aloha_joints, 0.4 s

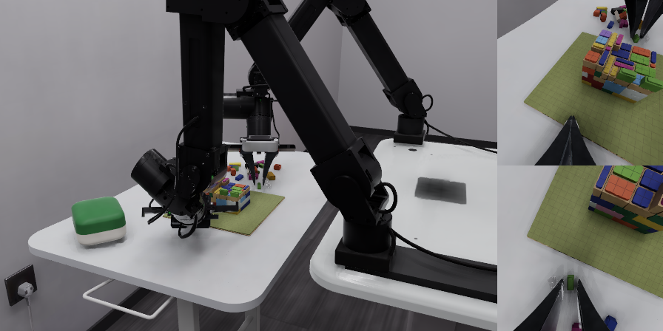R joints 28 124 72 -35 -24 -87, 304 -68 18, -17 38 -91, 91 41 1, 18. L joints -3 122 39 30 46 47, 346 156 16, 34 -75 -57, -91 -42 1, 0. Camera -72 841 409, 38 -86 -34, -91 -40 0
[-0.051, 2.138, 0.677, 0.525, 0.806, 0.816, 0.00, 0.494, 2.172, 1.261, -0.605, -0.412, -1.516, 0.20]

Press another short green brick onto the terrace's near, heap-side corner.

[-0.051, 2.138, 0.677, 0.525, 0.807, 0.816, 0.00, 0.494, 2.173, 1.261, -0.605, -0.412, -1.515, 0.01]
